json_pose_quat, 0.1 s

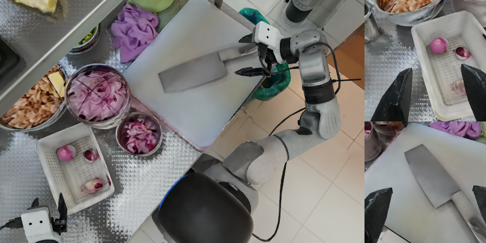R 161 -355 180, 70 40 -59, 46 -89 -5, 82. L 305 206 161, 70 -50 -52, -65 -74 -17, 46. Camera 75 -4 870, 14 -18 -97, -79 -62 0
{"right": {"position": [0.161, -0.355, 0.180], "rotation": [0.132, -0.868, -0.200, -0.435], "gripper": 0.082}, "left": {"position": [0.305, 0.206, 0.161], "rotation": [0.103, 0.799, -0.348, 0.480], "gripper": 0.046}}

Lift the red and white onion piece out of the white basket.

{"left": {"position": [0.312, 0.190, 0.153], "rotation": [0.105, 0.772, -0.486, 0.397], "gripper": 0.045}}
